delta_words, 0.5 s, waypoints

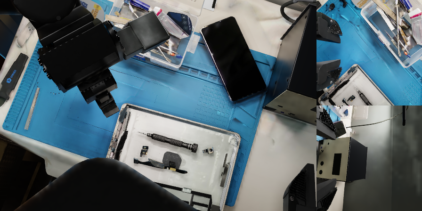R 265 627 32, 16 27 95, 99 -2 -16, 82. L -110 776 174, -3 100 2, 50 3 -87, 38. Camera 838, 0 98 18, 100 0 0

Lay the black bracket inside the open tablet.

L left 85 down 13 away 107 tipaway 2 ccw 35 open 1
